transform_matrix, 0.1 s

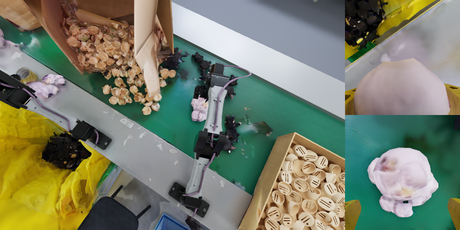R 480 -125 99, 14 5 -99, 35 -94 0, 94. L -10 749 77, -5 1 -100, 53 85 -1, 76. Camera 85 -150 910, 26 15 -95, 53 -85 0
right matrix: 0.926 0.349 0.140 0.480 0.346 -0.937 0.052 -0.125 0.149 0.000 -0.989 0.099; gripper: 0.094
left matrix: -0.849 0.526 -0.045 -0.010 0.526 0.850 0.013 0.749 0.045 -0.013 -0.999 0.077; gripper: 0.076

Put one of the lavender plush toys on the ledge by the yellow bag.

right matrix: 0.927 0.349 0.138 0.480 0.346 -0.937 0.052 -0.126 0.147 0.000 -0.989 0.099
left matrix: -0.860 0.508 -0.047 -0.013 0.508 0.861 0.009 0.749 0.045 -0.016 -0.999 0.075; gripper: 0.037
